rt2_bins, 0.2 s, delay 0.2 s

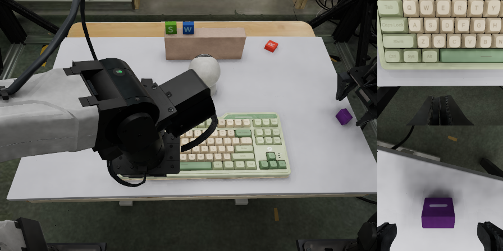R 319 -362 49, -1 8 -100, -97 -26 -1, 68. L 156 93 100, 20 0 -98, 0 -100 0, 0. Camera -47 36 550, 54 -2 -84, -2 -100 1

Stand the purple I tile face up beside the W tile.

0 130 125 127 153 135 127 38 128 128 128 128 128 128 255
